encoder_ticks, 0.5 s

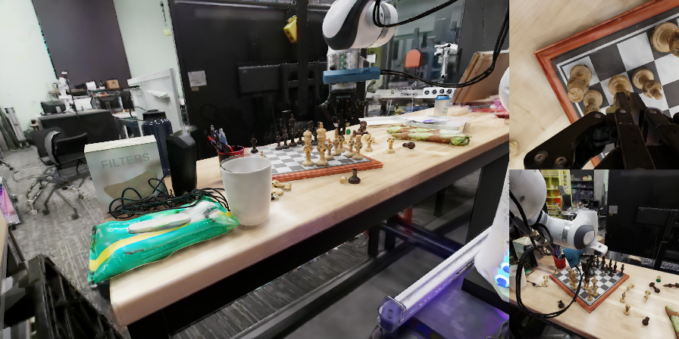R joints -7 -13 2 -143 1 130 38, 442 -40 109, -2 1 -100, 70 72 -1, 9. Camera -73 577 266, 82 -48 -32, -53 -85 -8
1966,1897,2071,422,2054,3528,2480,9

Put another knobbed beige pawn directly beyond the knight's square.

1962,1918,2071,436,2040,3540,2483,0
